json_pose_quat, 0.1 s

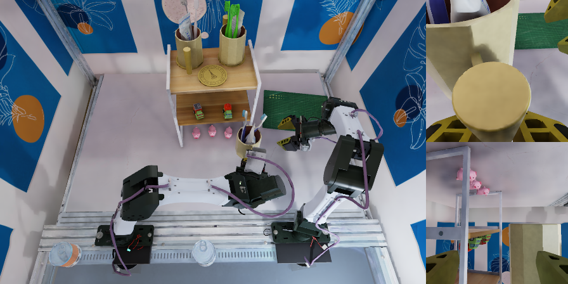R 312 -256 175, 15 83 -54, -98 19 1, 62. L 201 -141 181, 86 -20 -46, -21 -98 2, 19. Camera -164 -7 960, 50 0 -87, -2 -100 -1
{"right": {"position": [0.312, -0.256, 0.175], "rotation": [0.366, -0.559, 0.678, 0.307], "gripper": 0.062}, "left": {"position": [0.201, -0.141, 0.181], "rotation": [0.065, 0.852, -0.084, 0.513], "gripper": 0.019}}

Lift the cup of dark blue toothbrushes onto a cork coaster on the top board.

{"right": {"rotation": [0.365, -0.558, 0.678, 0.308], "gripper": 0.061}, "left": {"position": [0.191, -0.122, 0.246], "rotation": [0.065, 0.851, -0.118, 0.508], "gripper": 0.000}}
